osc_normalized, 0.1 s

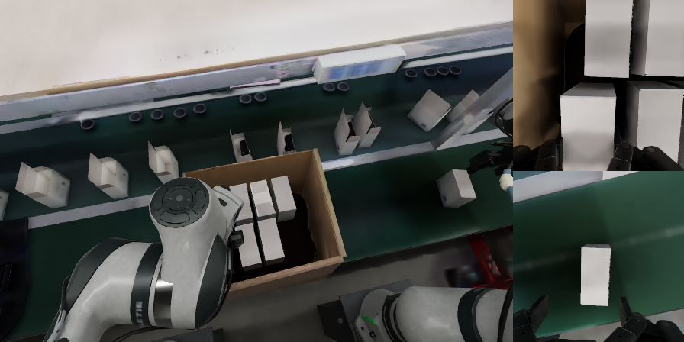R 315 -695 177, 0 1 -100, -26 -97 -1, 81. L 246 117 222, 1 2 -100, 2 -100 -2, 49. Camera 127 42 852, 44 -9 -89, -21 -98 0

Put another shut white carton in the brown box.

[0.000, 0.000, 0.000, 0.000, 0.000, 0.000, -0.79, 0.001, 0.000, 0.002, -0.002, 0.001, 0.004, -0.09]
